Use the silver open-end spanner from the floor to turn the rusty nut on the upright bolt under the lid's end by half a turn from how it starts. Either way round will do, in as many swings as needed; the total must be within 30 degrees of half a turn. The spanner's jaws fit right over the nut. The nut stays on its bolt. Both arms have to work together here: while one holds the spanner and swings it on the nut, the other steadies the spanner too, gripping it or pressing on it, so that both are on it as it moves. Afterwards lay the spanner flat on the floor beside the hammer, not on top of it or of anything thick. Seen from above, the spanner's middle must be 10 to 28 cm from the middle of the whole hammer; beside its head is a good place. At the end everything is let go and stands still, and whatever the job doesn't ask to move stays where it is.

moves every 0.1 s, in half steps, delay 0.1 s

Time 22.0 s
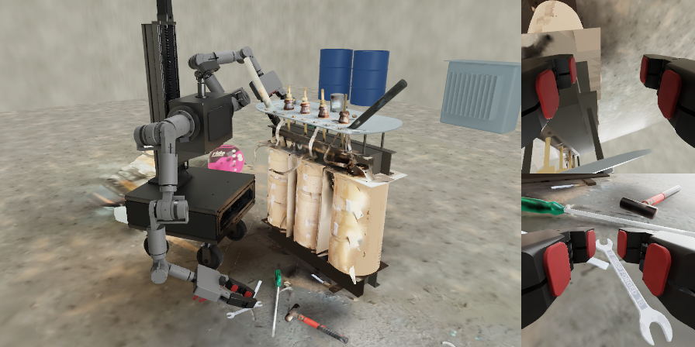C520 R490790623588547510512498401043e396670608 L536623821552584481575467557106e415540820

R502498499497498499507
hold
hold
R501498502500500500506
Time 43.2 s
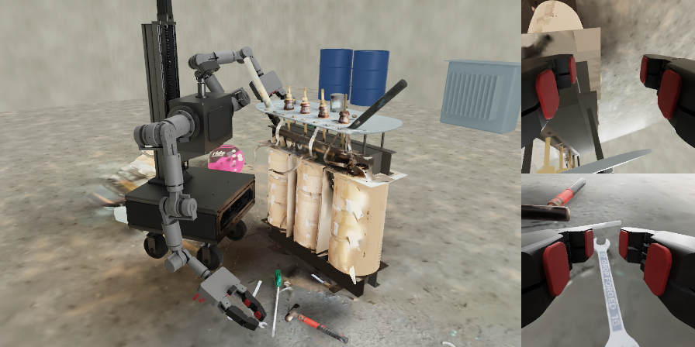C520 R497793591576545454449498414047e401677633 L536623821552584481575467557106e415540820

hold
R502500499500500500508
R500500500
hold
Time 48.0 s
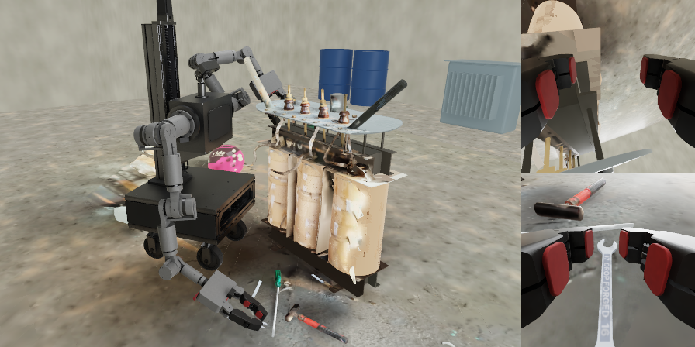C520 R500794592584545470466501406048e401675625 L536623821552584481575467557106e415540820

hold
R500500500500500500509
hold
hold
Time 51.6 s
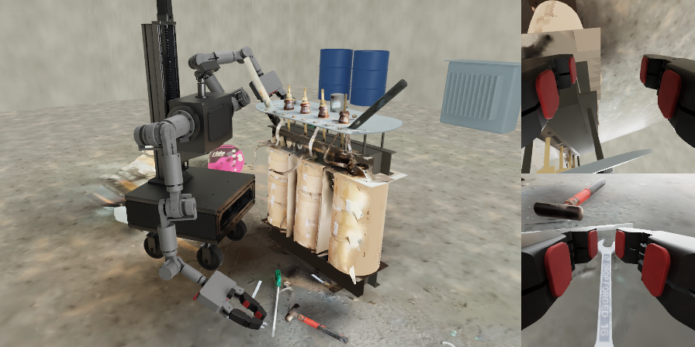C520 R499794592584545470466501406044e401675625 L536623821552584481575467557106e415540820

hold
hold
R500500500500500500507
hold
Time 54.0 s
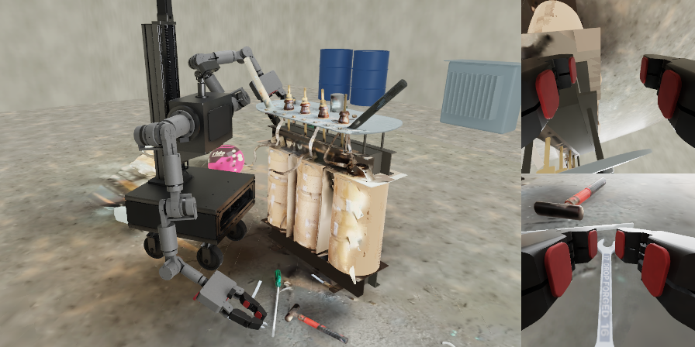C520 R500794592584546470466500406039e401676625 L536623821552584481575467557106e415540820

R497498499
R497496499
hold
hold
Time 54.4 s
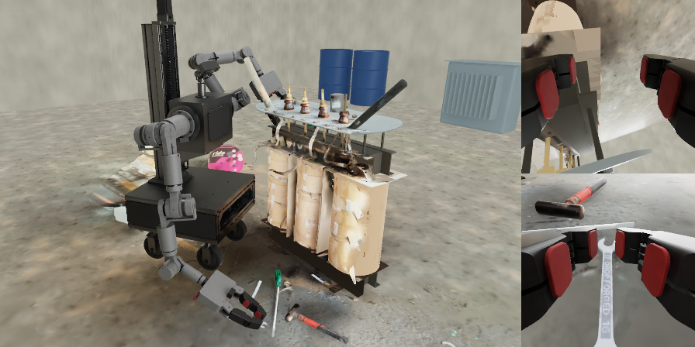C520 R499794593584546470466501406038e401675623 L536623821552584481575467557106e415540820

R500502500
hold
hold
hold
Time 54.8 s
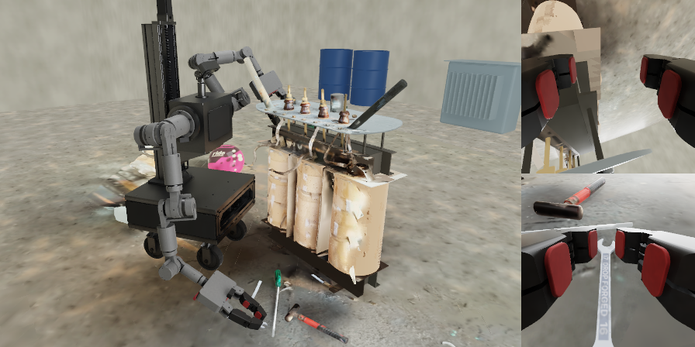C520 R499794592584546470466501406039e401675623 L536623821552584481575467557106e415540820

hold
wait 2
R498500501500500500495
R498500501500500500495
R500500500500500500495
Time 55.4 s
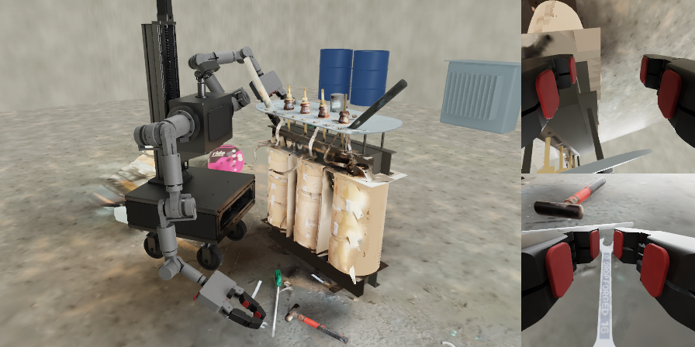C520 R499794592584546470466501406029e401675623 L536623821552584481575467557106e415540820

R500500500500500500495
R500500500500500500495
R500500500500500500495
R500500500500500500496
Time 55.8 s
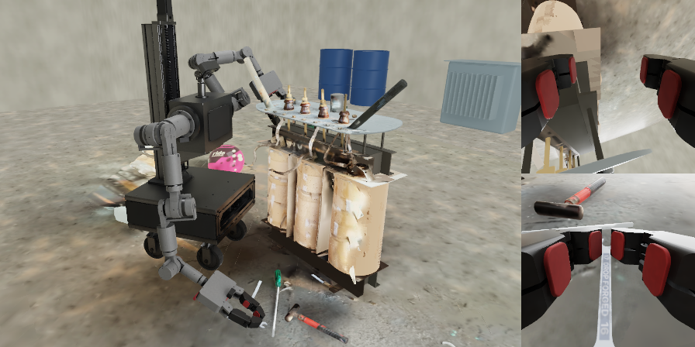C520 R499794592584546470466501406008e401675623 L536623821552584481575467557106e415540820

R500500500500500500495
hold
hold
hold
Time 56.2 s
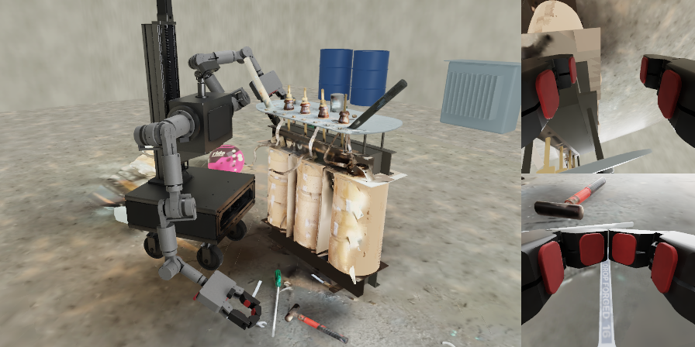C520 R499794592584546470466501406001e401675622 L536623821552584481575467557106e415540820

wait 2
R505490496500502500540
R511480494500504500540
R507486491500504500540
R502494493
hold
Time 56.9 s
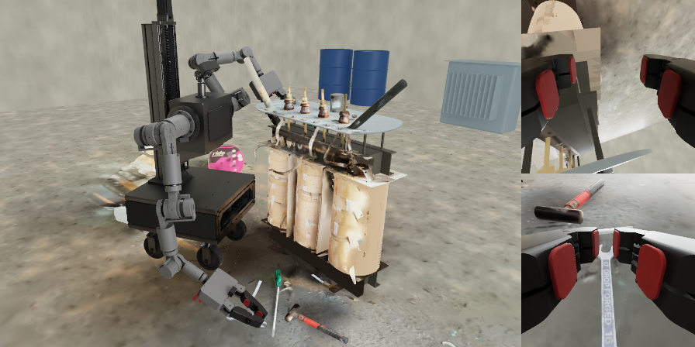C520 R500792592583546469465501407045e401673618 L536623821552584481575467557106e415540820

hold
hold
R500500500500500500506
hold
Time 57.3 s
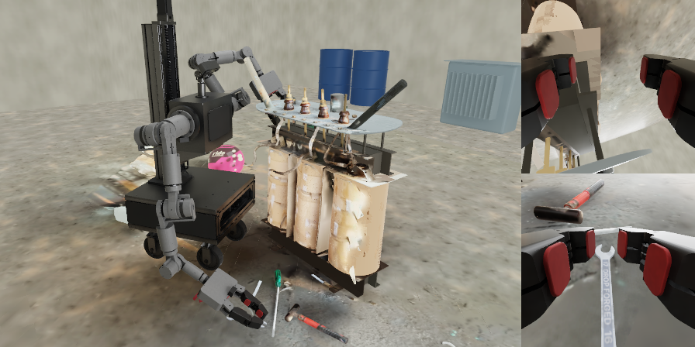C520 R500792592583547469464501407046e401673617 L536623821552584481575467557106e415540820

hold
R502500499500500500505
hold
hold
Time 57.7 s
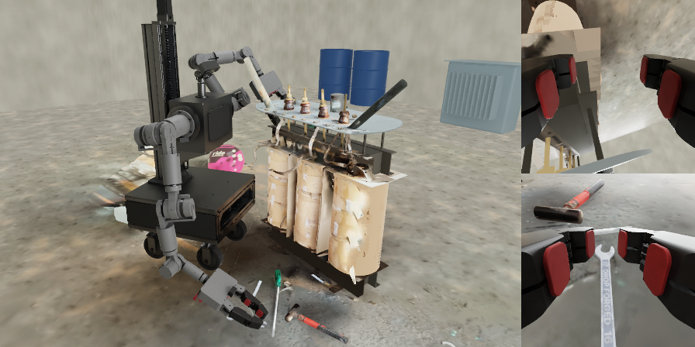C520 R500792592583547469464501407042e401673617 L536623821552584481575467557106e415540820

hold
hold
hold
hold
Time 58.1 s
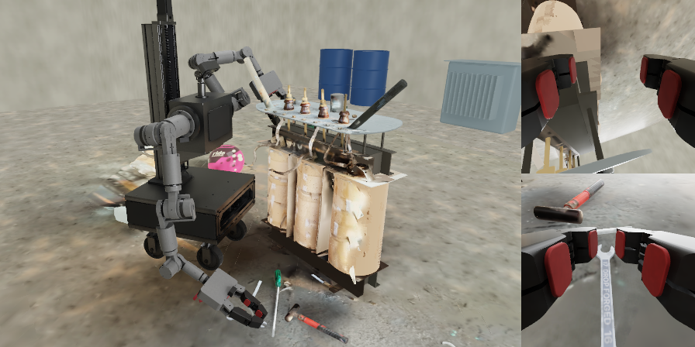C520 R500792592583547469464501407040e401673617 L536623821552584481575467557106e415540820

R500500500500500500505
hold
hold
R500500500500500500506
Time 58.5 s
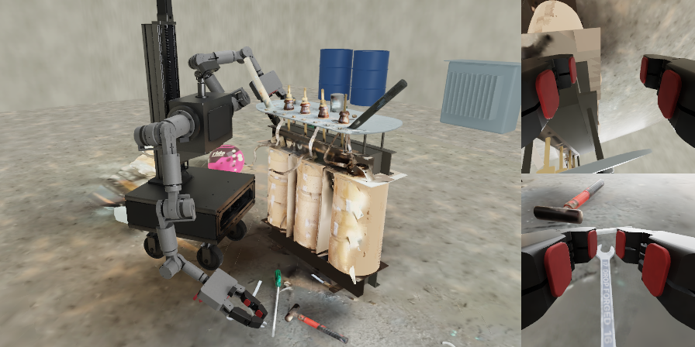C520 R500792592583547469464501407043e401673617 L536623821552584481575467557106e415540820

hold
hold
R500500500500500500508
hold
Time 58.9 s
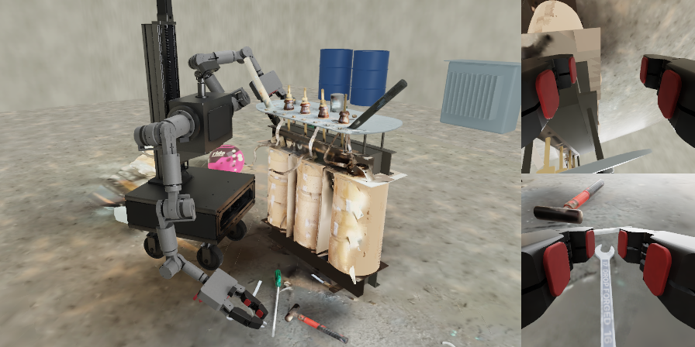C520 R500792592583547469464501407045e401673617 L536623821552584481575467557106e415540820

hold
R500500500500500500508
hold
hold
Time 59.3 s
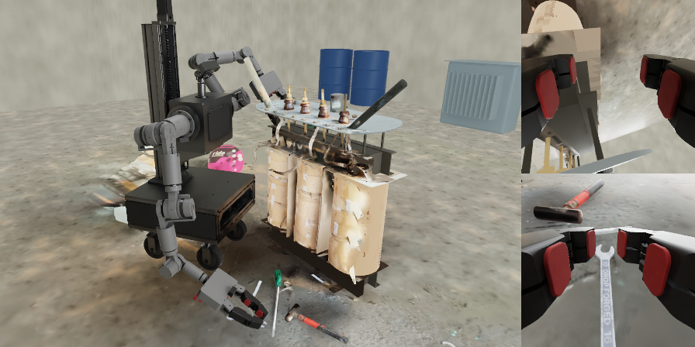C520 R500792592583547469464501407039e401673617 L536623821552584481575467557106e415540820

R501500502500500500509
hold
hold
R500500500500500500507
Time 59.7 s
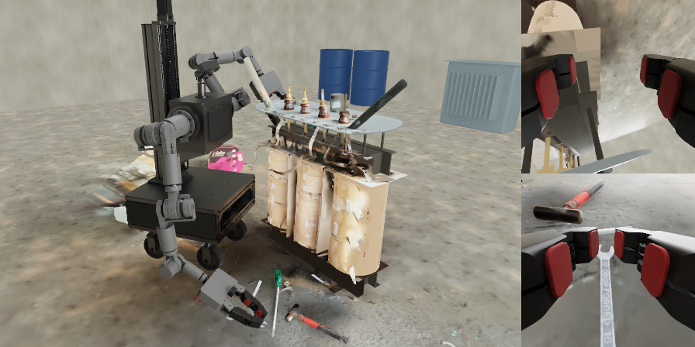C520 R500792592583546469464501407041e401673617 L536623821552584481575467557106e415540820

hold
hold
R500500500500500500507
hold
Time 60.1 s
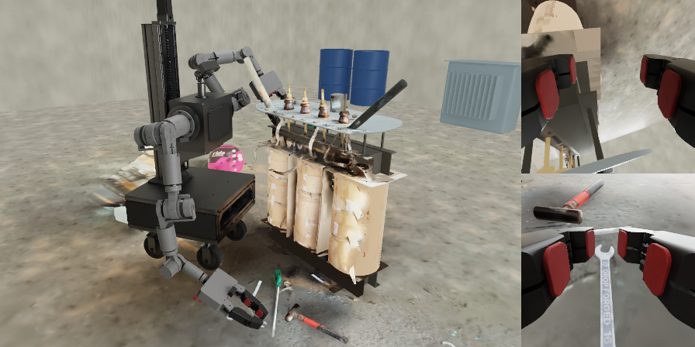C520 R500792592583546469464501407046e401673617 L536623821552584481575467557106e415540820

hold
R500500500500500500506
hold
hold
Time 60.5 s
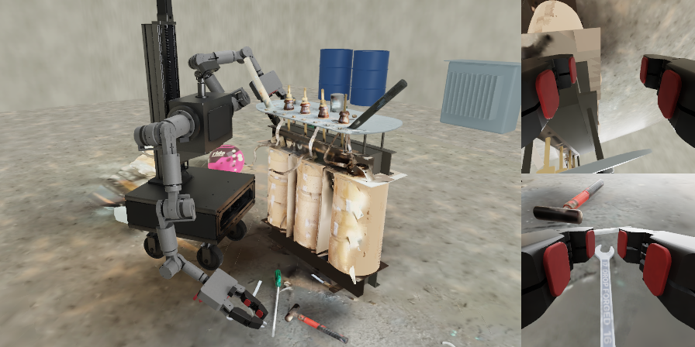C520 R500792592583546469464501407040e401673617 L536623821552584481575467557106e415540820

R500500500500500500506
hold
hold
R500500500500500500505
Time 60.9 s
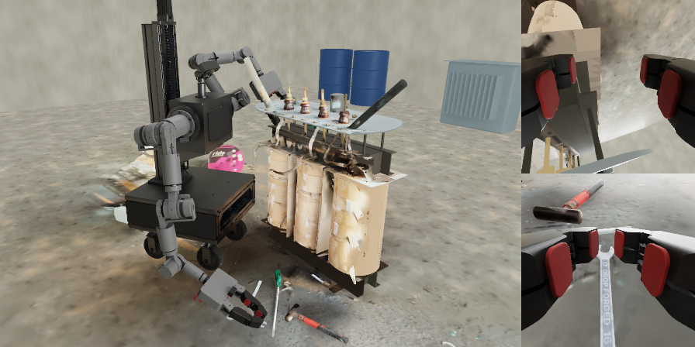C520 R500792592583546469464501407040e401673617 L536623821552584481575467557106e415540820

hold
hold
hold
hold
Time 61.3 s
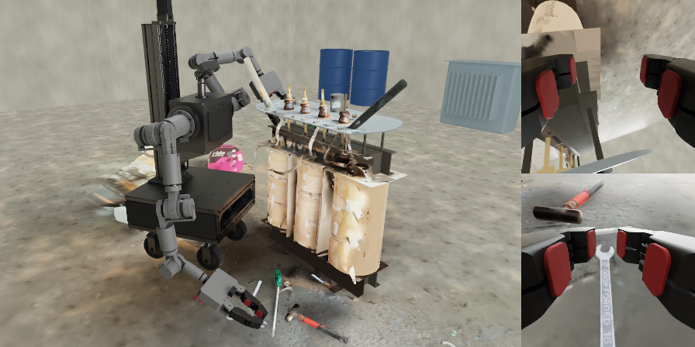C520 R500792592583546469464501407044e401673617 L536623821552584481575467557106e415540820

hold
hold
R500500500500500500505
hold
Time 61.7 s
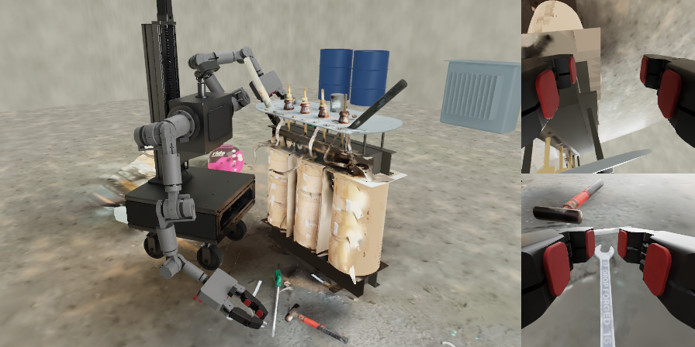C520 R500792592583546469464501407043e401673617 L536623821552584481575467557106e415540820

hold
R498500501500500500508
hold
hold
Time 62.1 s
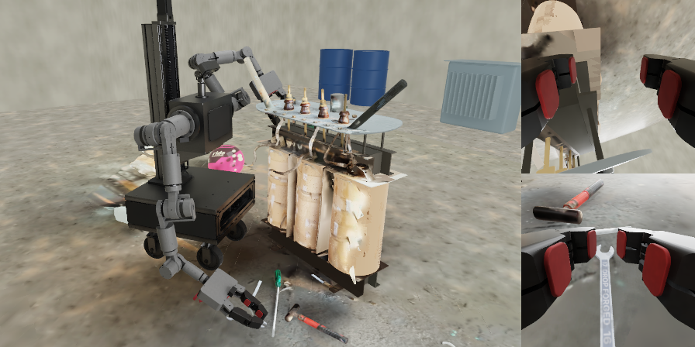C520 R500792592583546469464501407040e401673617 L536623821552584481575467557106e415540820

R501500502500500500507
hold
hold
R500500500500500500509
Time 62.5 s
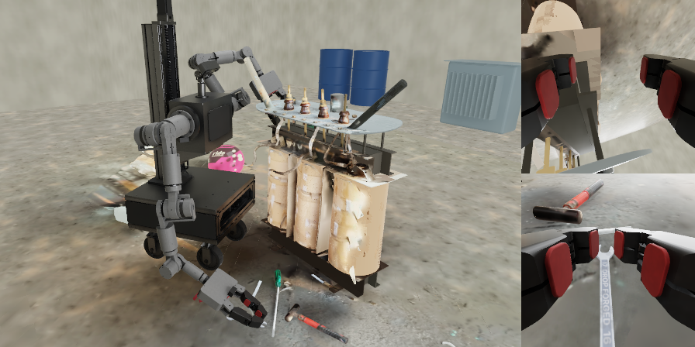C520 R500792592583546469464501407040e401673617 L536623821552584481575467557106e415540820

hold
hold
R500500500500500500509
hold
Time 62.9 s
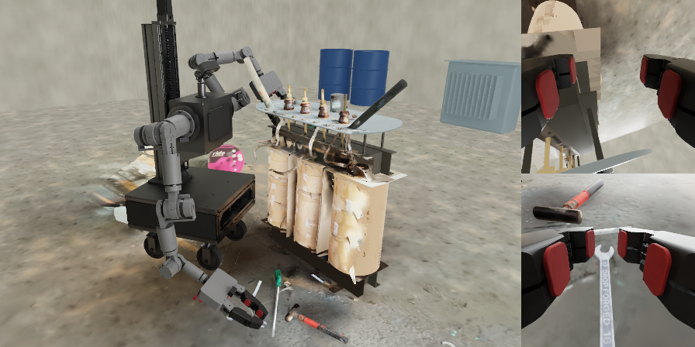C520 R500792591583546468464501407045e401673617 L536623821552584481575467557106e415540820

hold
R500500500500500500508
hold
hold
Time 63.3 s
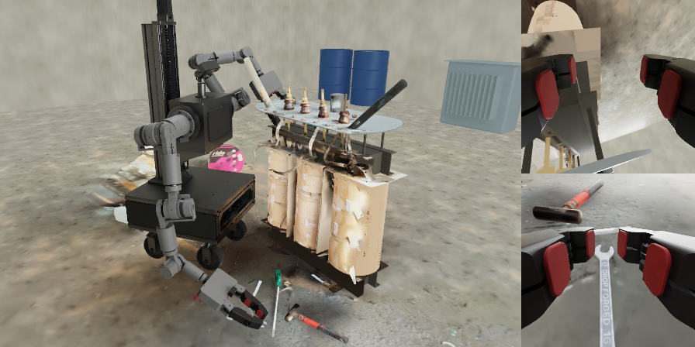C520 R500792591583546468464501407040e401673617 L536623821552584481575467557106e415540820

R500500500500500500506
hold
hold
R500500500500500500507
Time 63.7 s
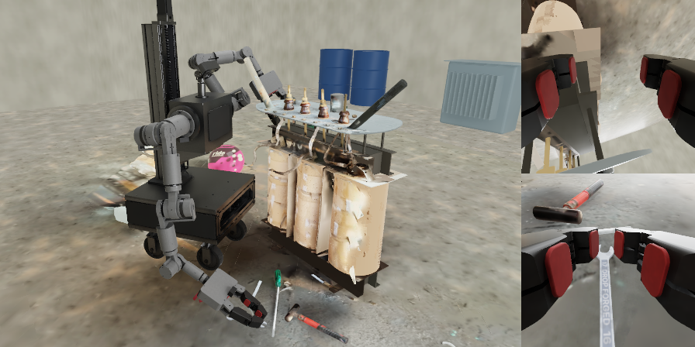C520 R500792591583546468464501407040e401673617 L536623821552584481575467557106e415540820

hold
hold
R500500500500500500505
hold
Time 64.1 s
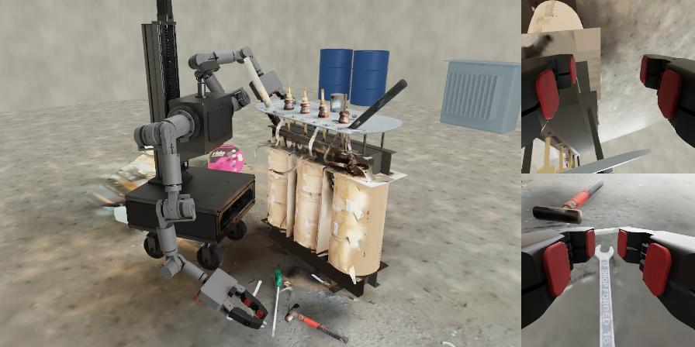C520 R500792591583546468464501407046e401673617 L536623821552584481575467557106e415540820

hold
R500500500500500500505
hold
hold
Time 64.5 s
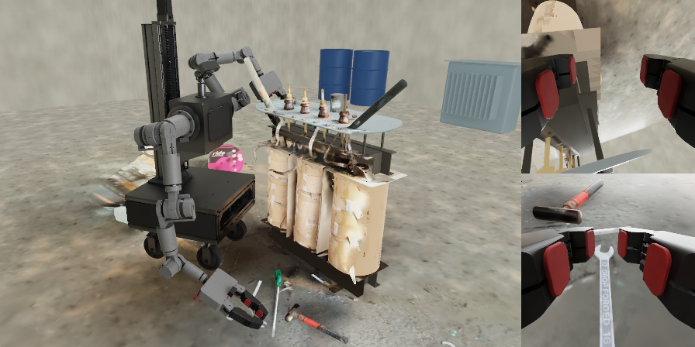C520 R500792591583546468464501407042e401673617 L536623821552584481575467557106e415540820

hold
hold
hold
hold
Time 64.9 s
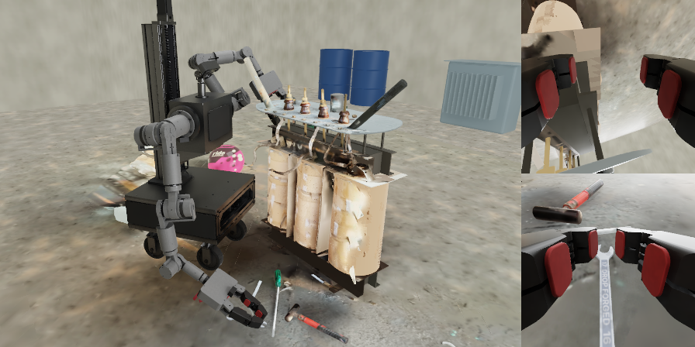C520 R500792591583546468464501407040e401673617 L536623821552584481575467557106e415540820

hold
R503502501500496500505
R505502502500492500510
R504500505500492500500
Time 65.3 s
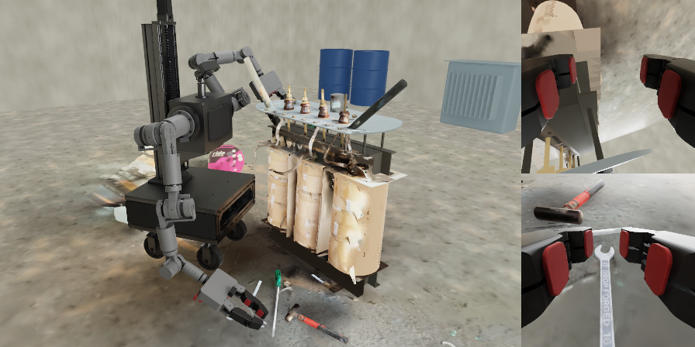C520 R500792592583546470466501406048e401673618 L536623821552584481575467557106e415540820

R501500504500494500505
R500502500
R500504500
R501506502
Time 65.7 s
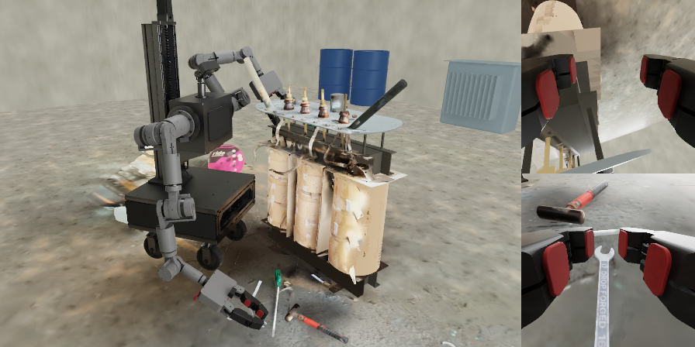C520 R501792591584546472469500405047e401673617 L536623821552584481575467557106e415540820

R501506502500500500507e502508523
R501506502
R501506502
R501504502500500500507
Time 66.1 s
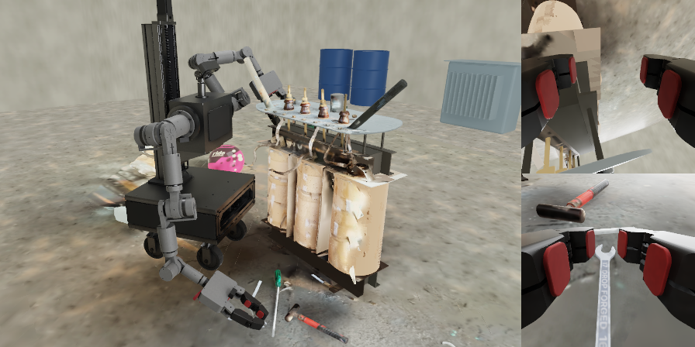C520 R501793592584546472469500405050e402674620 L536623821552584481575467557106e415540820

R498504501
R498504501
R499504503500500500508
hold
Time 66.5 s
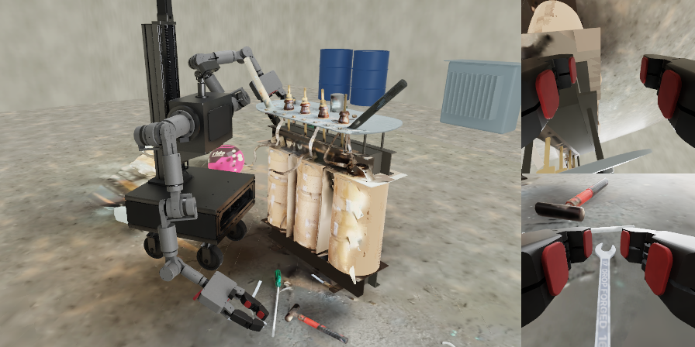C520 R501794591584546472469500405053e402675623 L536623821552584481575467557106e415540820

hold
R500502500500500500508
hold
Re499498492
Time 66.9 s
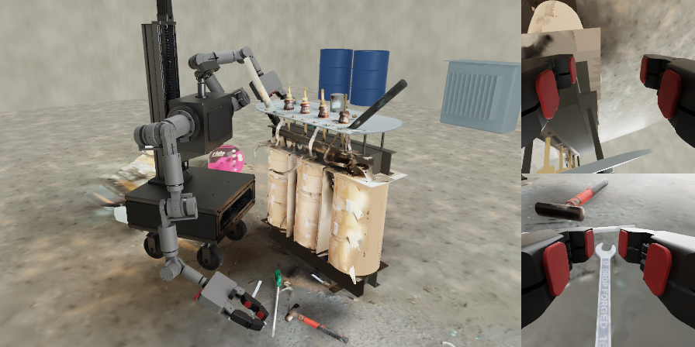C520 R501794591584546472469500405050e402675625 L536623821552584481575467557106e415540820

Re498498490
Re498498490
R500500500e500498489
R498502501e501498491
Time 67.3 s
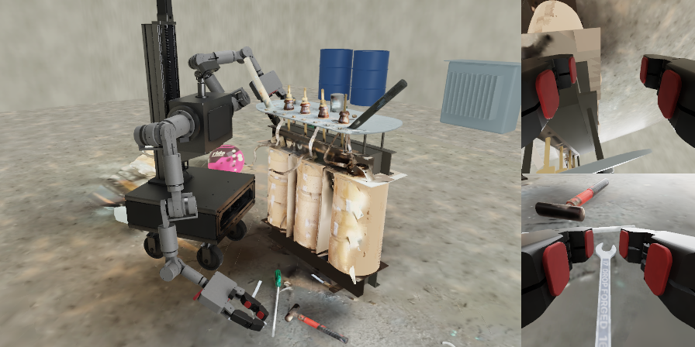C520 R501794592585546472469500405051e402676625 L536623821552584481575467557106e415540820

hold
R501502504e504496494
R504500505501500502505e504494492
hold
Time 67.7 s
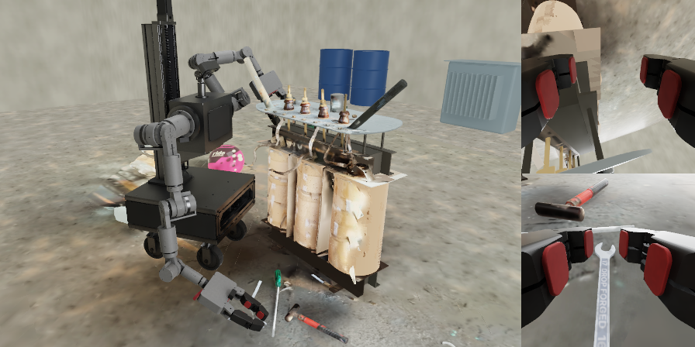C520 R501794591584546472468500405051e402676624 L536623821552584481575467557106e415540820

R507498508e498498507
R499502504e492502514
R505500507e498500507
R506498506
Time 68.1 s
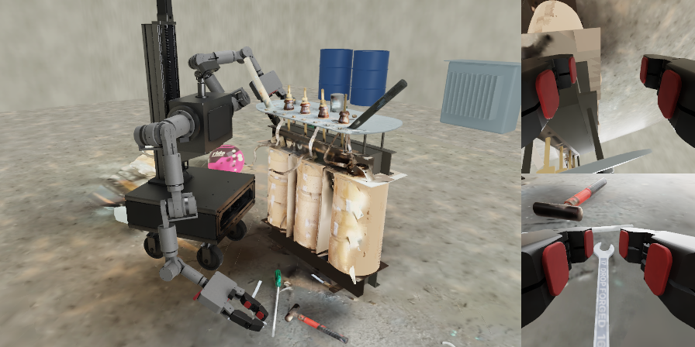C520 R501794591584546471468500405050e402675623 L536623821552584481575467557106e415540820

R506498506
R506498506e502502506
R506498506e502502506
R506498506e502502506
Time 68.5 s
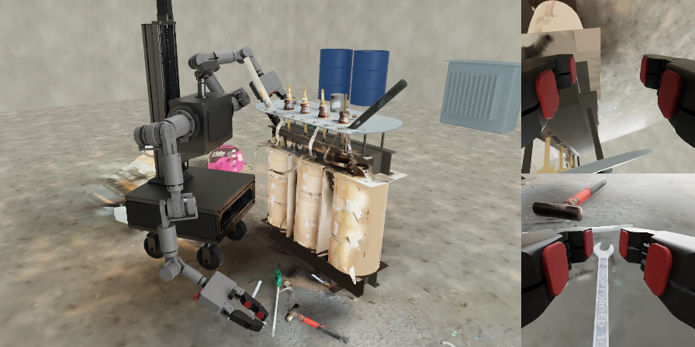C520 R501794591584546471468500405051e402675623 L536623821552584481575467557106e415540820

R506498506e503502508
R506498506e503502508
R508498505e503502508
R507498508e503502508
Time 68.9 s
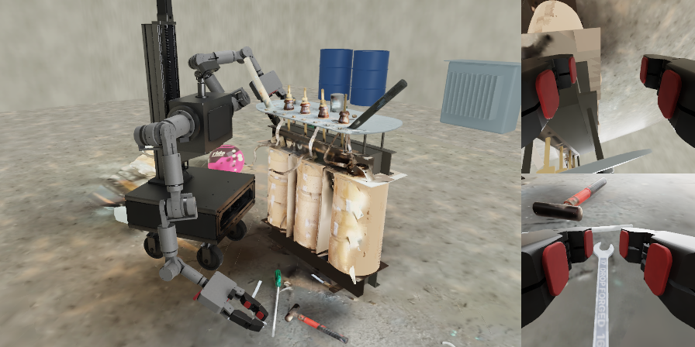C520 R500794591584546471468500405051e402675623 L536623821552584481575467557106e415540820

R506498511e502502506
R504498511e502502506
R504498511e502502506
R506498511e502502506
